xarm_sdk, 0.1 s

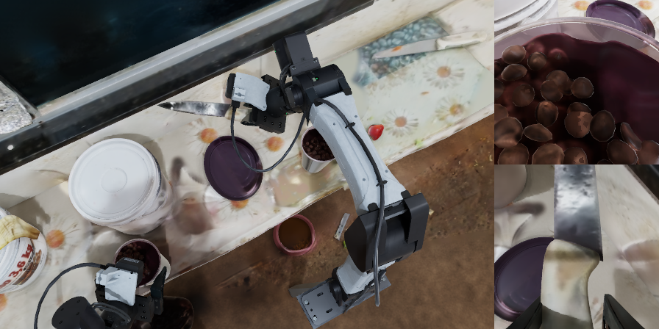R 418 -195 211, 41 47 -79, 81 -58 8, 37. L 237 135 152, 61 -54 -58, -64 -77 6, 79. Camera 100 -27 957, 28 -15 -95, -46 -89 0
right.set_servo_cartesian([417.7, -194.8, 210.9, 174.5, -37.8, 57.9])
right.set_gripper_position(322)
left.set_servo_cartesian([236.6, 135.0, 152.2, 174.4, -54.3, -34.9])
left.set_gripper_position(682)

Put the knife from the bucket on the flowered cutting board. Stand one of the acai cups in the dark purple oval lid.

right.set_servo_cartesian([401.2, -221.0, 207.8, 175.8, -37.8, 56.5])
right.set_gripper_position(273)
left.set_servo_cartesian([254.2, 128.4, 156.0, 179.9, -55.3, -32.9])
left.set_gripper_position(636)
